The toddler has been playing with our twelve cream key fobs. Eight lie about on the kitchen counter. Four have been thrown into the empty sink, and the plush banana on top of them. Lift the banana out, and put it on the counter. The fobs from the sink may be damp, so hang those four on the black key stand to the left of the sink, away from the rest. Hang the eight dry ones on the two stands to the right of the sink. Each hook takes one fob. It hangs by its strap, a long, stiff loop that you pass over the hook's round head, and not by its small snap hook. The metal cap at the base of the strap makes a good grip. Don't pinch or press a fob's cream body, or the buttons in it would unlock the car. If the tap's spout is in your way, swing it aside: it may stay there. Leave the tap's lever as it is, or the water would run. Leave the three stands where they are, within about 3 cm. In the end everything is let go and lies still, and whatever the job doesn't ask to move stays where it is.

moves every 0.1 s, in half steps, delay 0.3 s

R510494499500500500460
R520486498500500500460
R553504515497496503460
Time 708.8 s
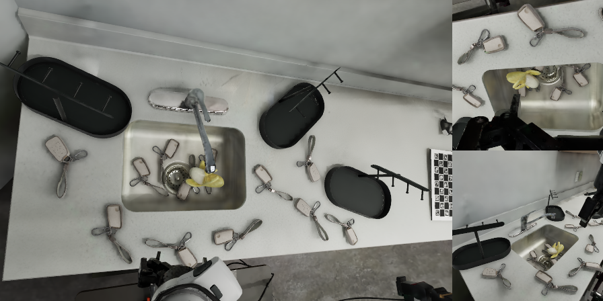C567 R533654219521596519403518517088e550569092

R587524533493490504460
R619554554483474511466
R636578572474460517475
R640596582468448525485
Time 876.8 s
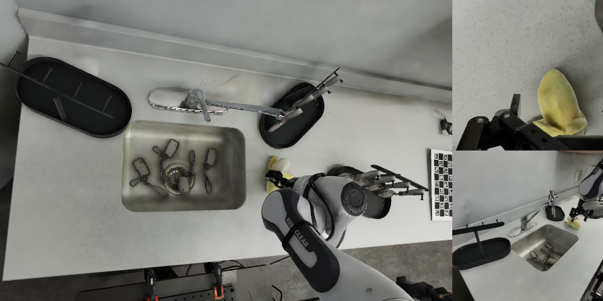C567 R619701258507599510421499561088e570562173

R319460519503474497460
R313492522501470496460
R319514525503468494466
R323524529504466496475
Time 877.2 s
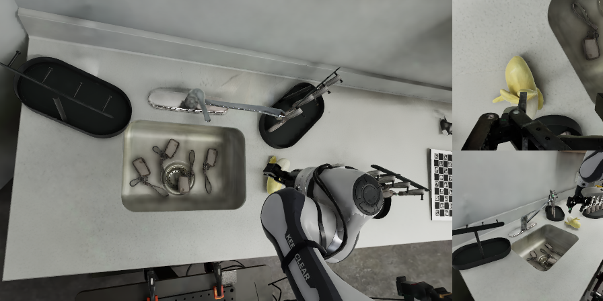C567 R603681263507599513415499552070e562556161

R328536535507466496485
R332544539509464494495
R339568544509464494500
R342590547509466494500
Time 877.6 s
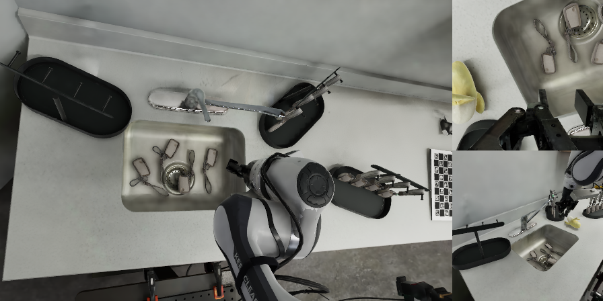C567 R574681267506599514406501535033e556555159

R362626544509468497500
R379652544507470499500
R409678541506472500500
R434694538504476501500
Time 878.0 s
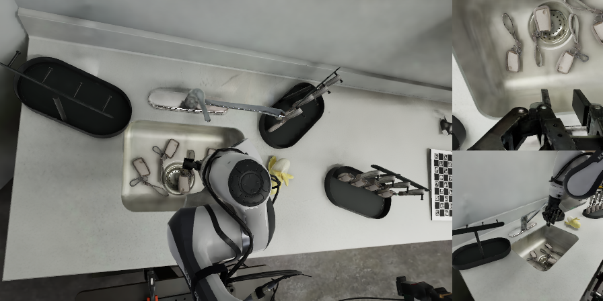C567 R551688272509598519401506515031e554557165

R457702533503484503500
R468704531503492506500
R474682528503496506500
R477662525503500506500
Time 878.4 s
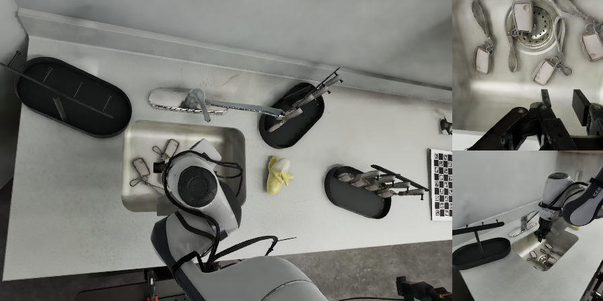C567 R539710274509597522400509499031e552565183

R477622525503500506500
R478592524504500504500
R478556521506502506500
R480534517506502506500
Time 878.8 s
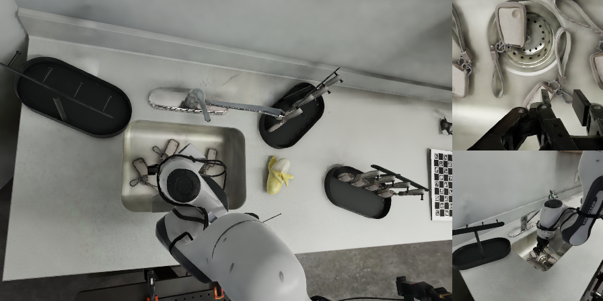C567 R538734275508597522401509496031e547579200

R481520512504502507500
R483514508504502507500
R483514505504502507500
R483514503503502506500
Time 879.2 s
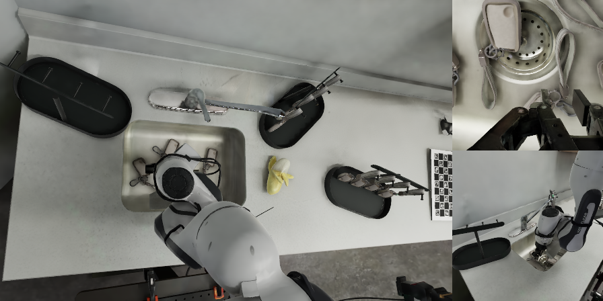C567 R538742277508597522401510495031e543586205

R487514501
R490512501
R494508503
R497502503
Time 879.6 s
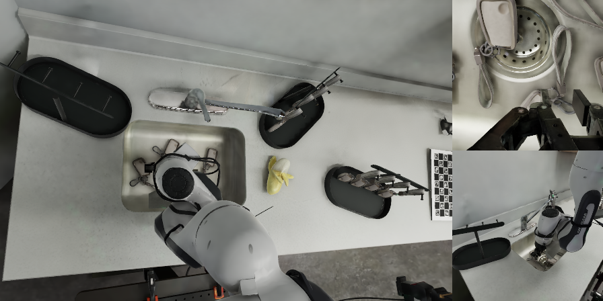C567 R537742278507597523400508496031e543587206

hold
hold
hold
hold
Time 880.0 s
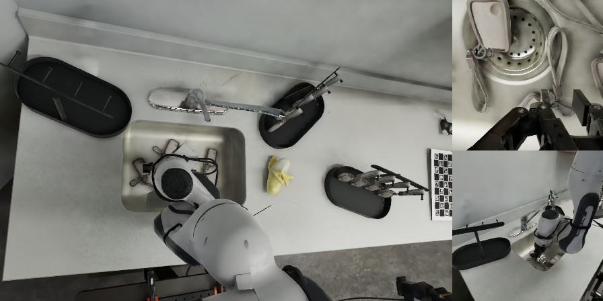C567 R535744278506597523400507496031e543588207

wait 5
R501508499
R501518499
R501532501
R500546503
R498548507
R498546510
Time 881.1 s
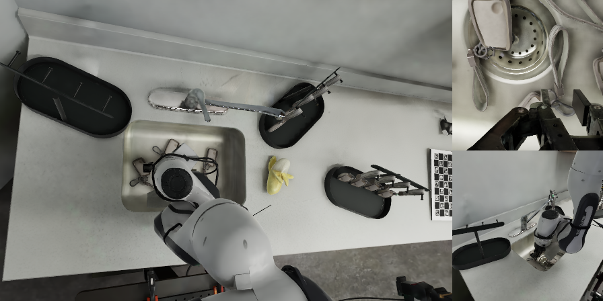C567 R536744278506597523400508496031e542589207

R498536513
R498528513
R498518510
R498514510
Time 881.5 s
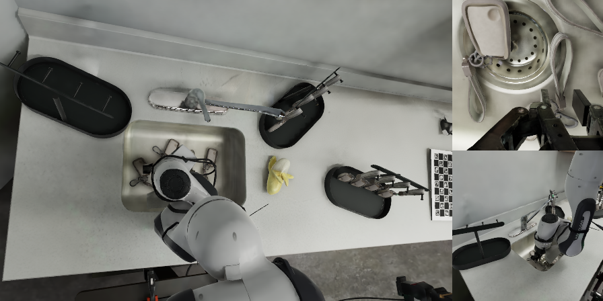C567 R536749278507597523400508496031e541592209

R498510507
R498510507
R497510506
R497510506
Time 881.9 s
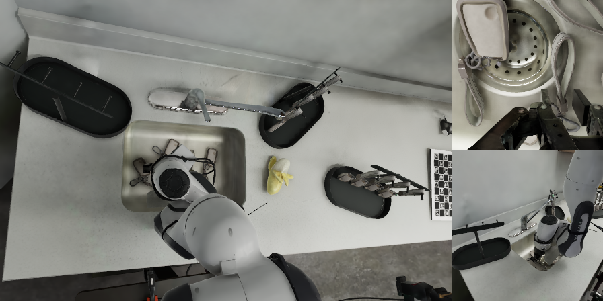C567 R536751278507597523400508496031e540594210

R499508504
R499506504
R500504503
hold
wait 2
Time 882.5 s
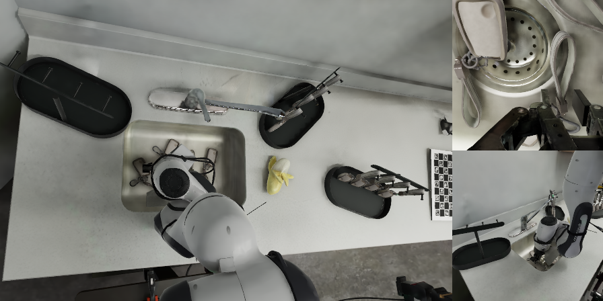C567 R536752279506597523400507496031e540595211

hold
hold
hold
R500498497500500500469
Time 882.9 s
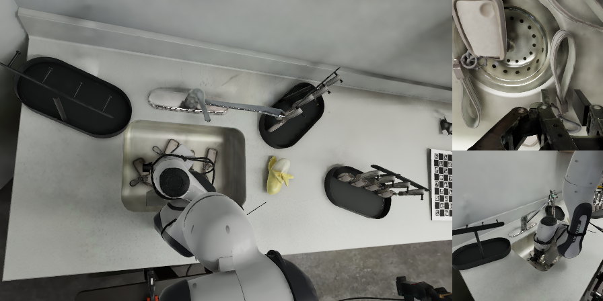C567 R536752279506597523400507497031e540596211

R500498497500498500469
R500498497500498500472
R500500497500498500482
R503500497500500500490
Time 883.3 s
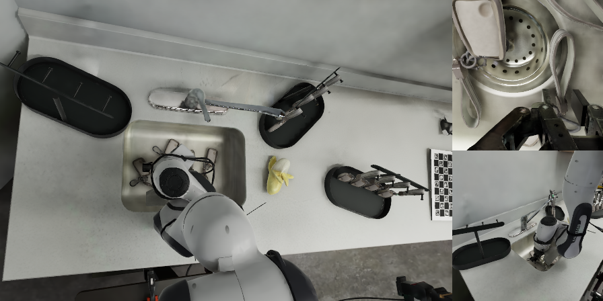C567 R536752279506597524400507497023e540596211

R504500496500500500491
R501500496500500500491
R501500496
R499500496
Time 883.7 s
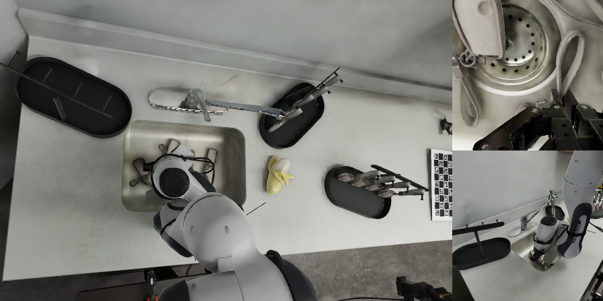C567 R536752280506597524400507497010e540596211

hold
hold
hold
hold
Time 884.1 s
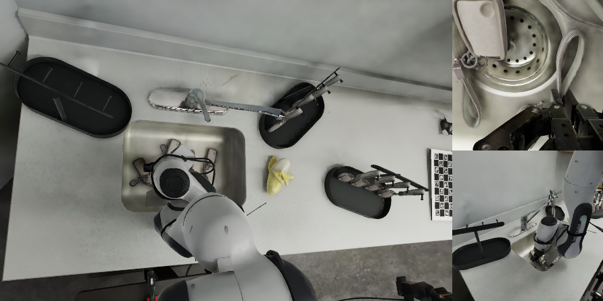C567 R536752279506597524400507497009e539596211

hold
hold
R500482500
R499466501
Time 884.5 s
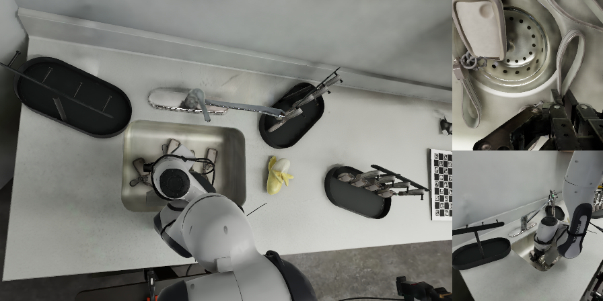C567 R536752279506597524400507497009e539596211

R497420503
R496378504
R499332504494500497491
R504300501489500494491
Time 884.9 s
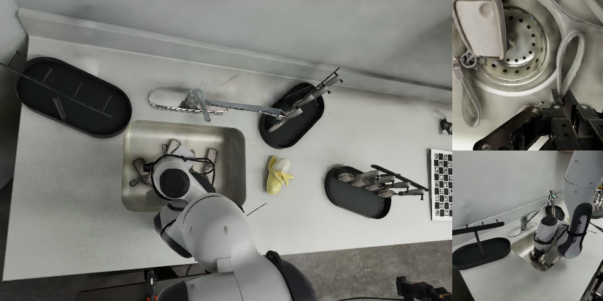C567 R535751279506597524400507497009e540594210

R508284500473504490491
R510280496461506485491
R503284500448512489491
R493290510442516495491
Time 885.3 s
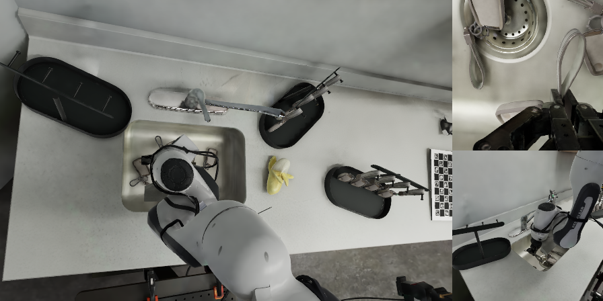C567 R533732283505597522400506498009e547582202

R481304535446522510491
R476320559450526523491
R472358589458528537491
R468392614464528549491
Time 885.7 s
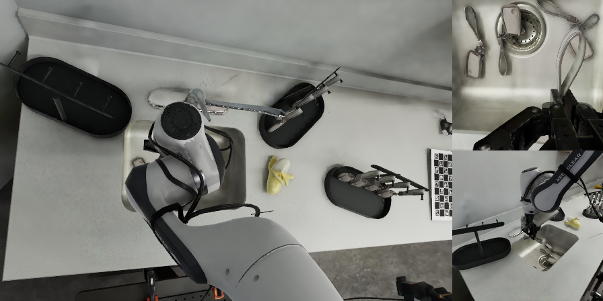C567 R532701283510599498401510504009e553570190

R452428635471526562491
R439452645475524572491
R417468647482520582491
R400472647488516589491
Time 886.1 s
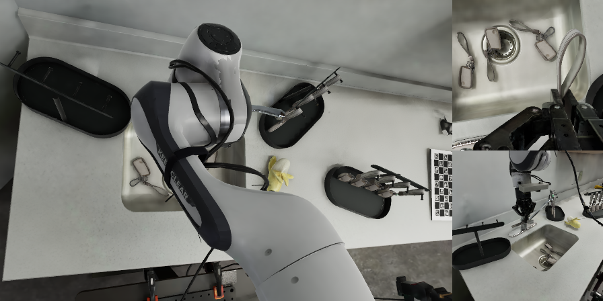C567 R525677293490597479402494517009e555574195

R406478627494512578491
R420484607497508566491
R442486573499504545491
R457490547498502530491
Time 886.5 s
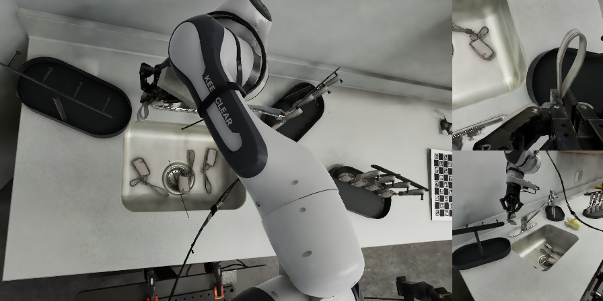C567 R510675310451584474414459529009e560593210

R473488526498500516491
R480484514498500507491
R487480507
R496478504
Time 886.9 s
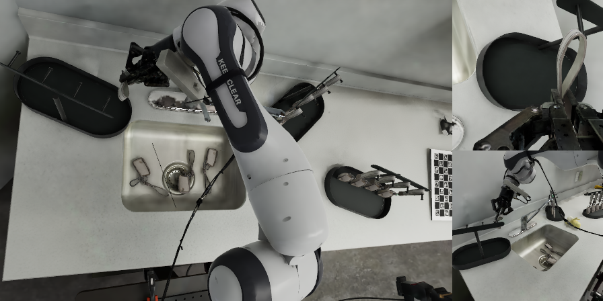C567 R499677320433570476426440531009e560610218

R504478504
R511480506
R513480507
R515480507
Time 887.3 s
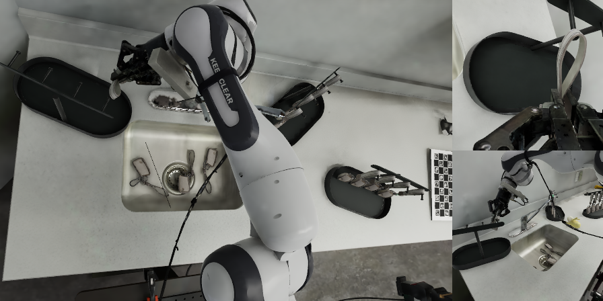C567 R494677320432569476427438530009e558613219

R515480507
R513484504
R511488500
R507494499
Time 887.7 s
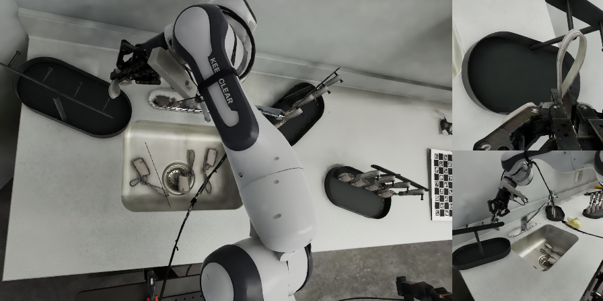C567 R494677321432569476427438530009e558613219

R504500499
hold
hold
hold
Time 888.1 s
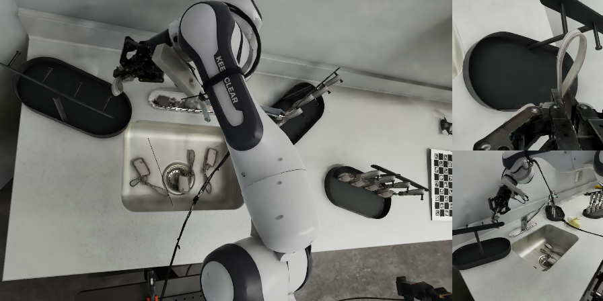C567 R496675321431568476428438531009e558614220

hold
hold
hold
hold
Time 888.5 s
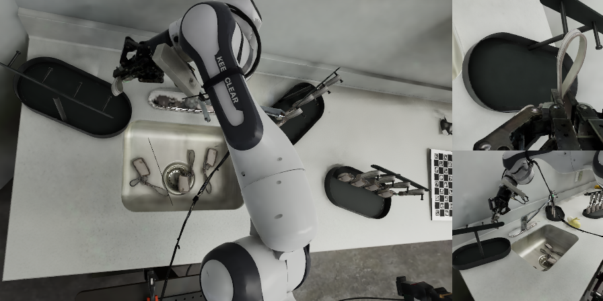C567 R496675321431568476428438532009e558615220

hold
hold
hold
hold
hold
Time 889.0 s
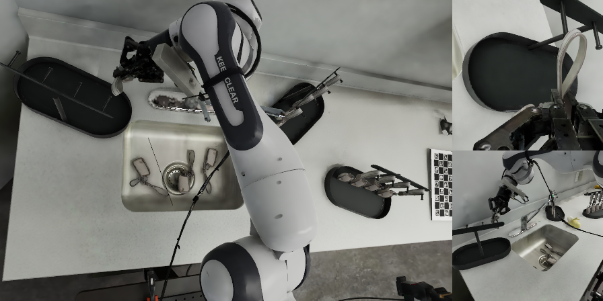C567 R496675321431568476428438532009e558615220

hold
R493500496
R486502494
R483504488
R485508484
R488510487
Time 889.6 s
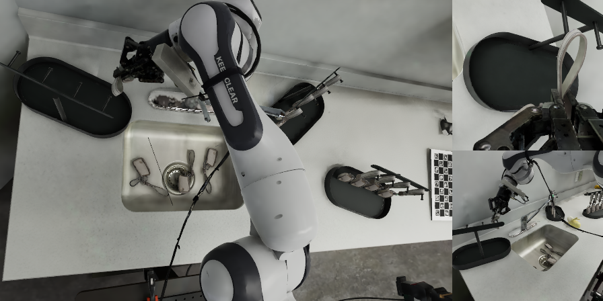C567 R496675321431568476428438531009e558615220

R492506491
R496504496
R496502499
hold
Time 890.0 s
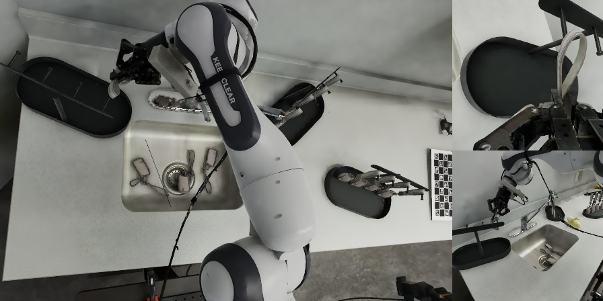C567 R494676320431568474428438531009e558614220

hold
R499504496
R499506490
R497508489
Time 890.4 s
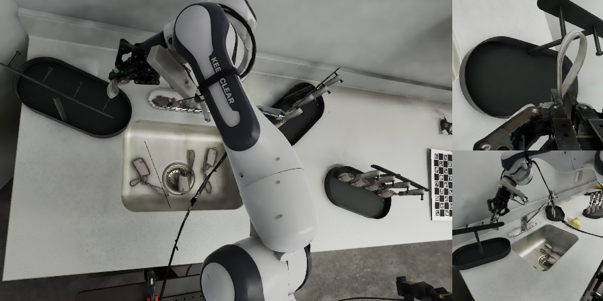C567 R493675320431568475428438531009e558613219

R497508491
R494508491
R492506491
R492504491
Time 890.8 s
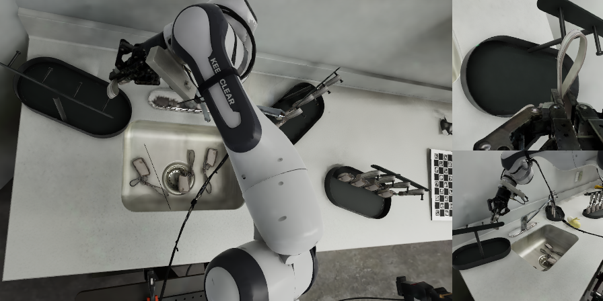C567 R494676319432569476427439532009e559610219

R490500490
R493498493
R496496496
R497494500
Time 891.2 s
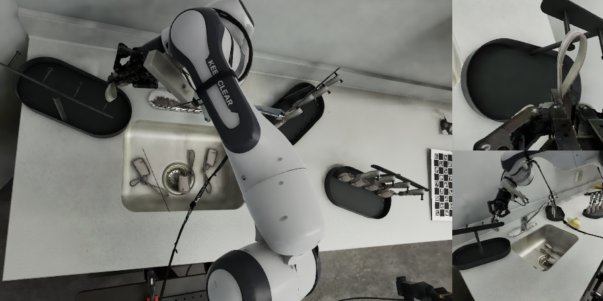C567 R493677318432569476427439532009e559609218

R499494501
R499496504
R499496504
R499498504
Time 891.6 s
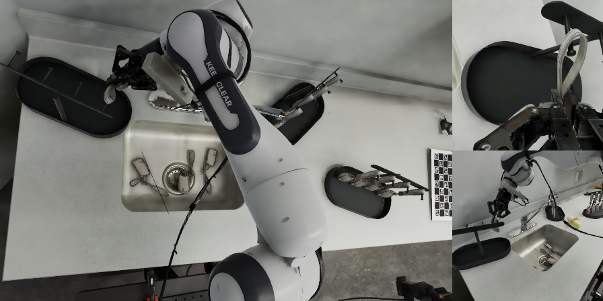C567 R492677317432569475427440532009e559607217

R499498504
hold
hold
hold
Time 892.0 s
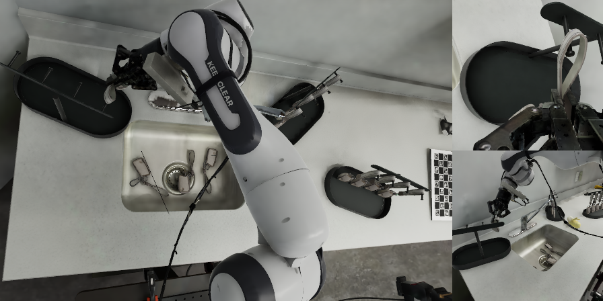C567 R492677317431568476428439532009e559607217

hold
hold
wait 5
R497502500
hold
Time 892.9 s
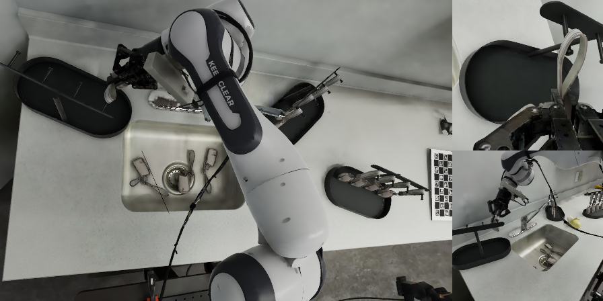C567 R492676317431569476428438531009e559607217

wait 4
R496504496
R492506491
R486508483
R483510474
R482510470
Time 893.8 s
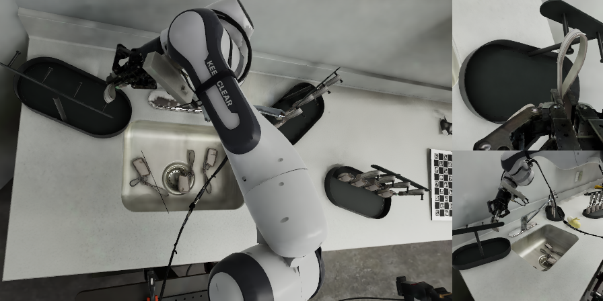C567 R492677317431569476428438531009e559607217

R482508467
R486502471503500500530
R491500476504500499530
R496498479504502499529
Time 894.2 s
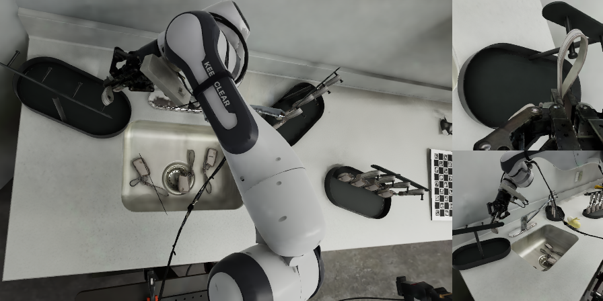C567 R490678316431568474428438532009e559607217

R499496482503502497520
R509490492501500499510
R520486503
R545472521506496500500
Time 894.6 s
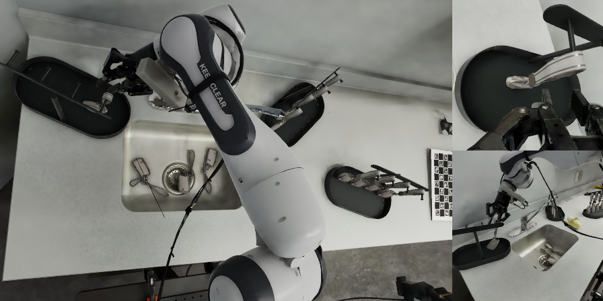C567 R488679314431567474428438531033e559606217

R564462538508492500500
R589458517518480502500
R603464495528472501500
R591490454533468499492
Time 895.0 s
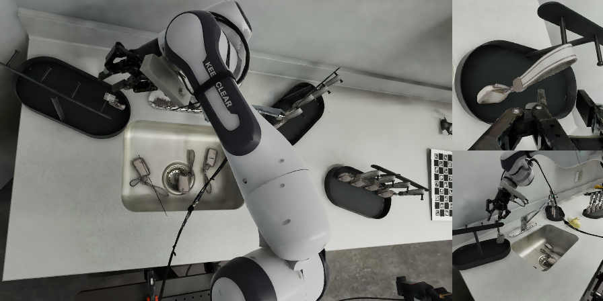C567 R491675317430568477429437530039e560605216

R575506416534464498492
R555522378538458496494
R544534352544456494500
R541550327554448492500
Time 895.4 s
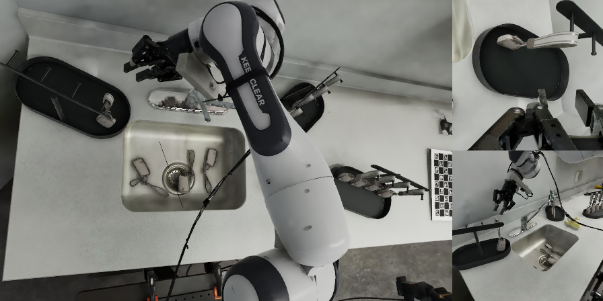C567 R505668320430569481429431512034e564602215

R546562308561442491500
R553580293569434491500
R562594285574428490500
R565618290574426487500
